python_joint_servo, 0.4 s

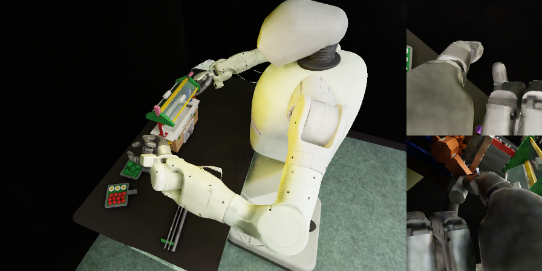R joints 51 -51 23 77 -60 6 12, 505 -163 134, 1 94 -34, -95 11 28, 14, tips -29 -86 195, -26 -104 196, -15 -76 100, 4 -80 92, 22 -87 79. L joints 13 -66 79 99 125 -32 -7, 539 350 258, 99 15 -5, 14 -99 -7, 24, tips -33 88 194, -31 118 193, -12 79 98, 5 80 91, 24 86 80. Camera 148 690 863, 22 -61 -76, -94 -34 0
right.servo_j([0.887, -0.897, 0.399, 1.338, -1.049, 0.099, 0.211])
right.gripper.move(0.014)
right.move_thumb(-0.029, -0.086, 0.195)
right.move_index(-0.026, -0.104, 0.196)
right.move_middle(-0.015, -0.076, 0.100)
right.move_ring(0.004, -0.080, 0.092)
right.move_little(0.022, -0.087, 0.079)
left.servo_j([0.218, -1.160, 1.374, 1.720, 2.189, -0.560, -0.115])
left.gripper.move(0.024)
left.move_thumb(-0.033, 0.088, 0.194)
left.move_index(-0.031, 0.118, 0.193)
left.move_middle(-0.012, 0.079, 0.098)
left.move_ring(0.005, 0.080, 0.091)
left.move_little(0.024, 0.086, 0.080)

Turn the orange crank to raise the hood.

right.servo_j([0.885, -0.898, 0.399, 1.337, -1.050, 0.097, 0.213])
right.gripper.move(0.028)
left.gripper.move(0.026)
left.move_thumb(-0.032, 0.089, 0.193)
left.move_index(-0.031, 0.117, 0.192)
